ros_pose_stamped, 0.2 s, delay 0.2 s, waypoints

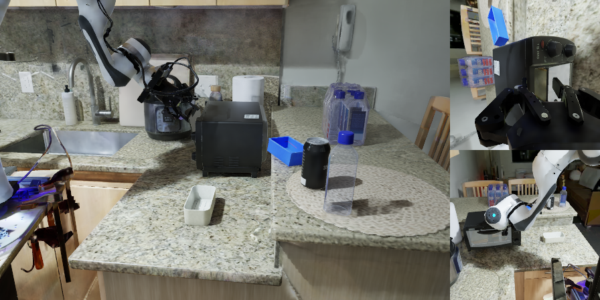R 554 369 205, 74 -32 -60, -59 12 -80, 49. Camera 516 -901 512, 12 94 -33, 99 -12 0
pose: {position: {x: 0.5539, y: 0.3689, z: 0.2049}, orientation: {x: -0.535, y: 0.716, z: -0.391, w: 0.222}}
gripper: {position: 0.0495}

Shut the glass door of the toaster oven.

pose: {position: {x: 0.5731, y: 0.3621, z: 0.2143}, orientation: {x: -0.539, y: 0.715, z: -0.394, w: 0.209}}
